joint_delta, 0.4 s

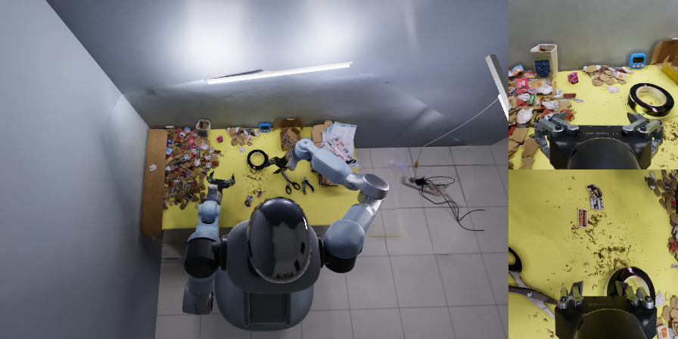R joints -8 52 -47 78 -21 28 -48, 457 -50 48, -3 52 -86, 47 76 44, 58. L joints 88 -80 -31 -116 -6 30 7, 429 205 111, 82 -14 -55, -17 -99 1, 103. Camera -22 53 1408, 33 -1 -94, -2 -100 0

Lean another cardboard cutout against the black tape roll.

R501482472586354543551499
